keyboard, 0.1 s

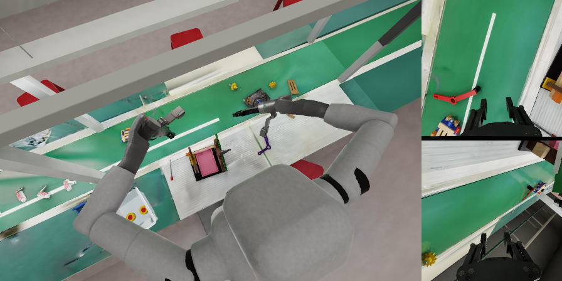R 138 898 422, -77 62 11, -56 -60 -57, 30. L -200 874 316, 12 94 32, 72 14 -68, 35. Camera 1014, 0 96 29, 100 0 0

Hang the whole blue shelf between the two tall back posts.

R> d20 f4 w18 i1 e4 l3 L> a25 f6 w2 i2 q5 l1 x1
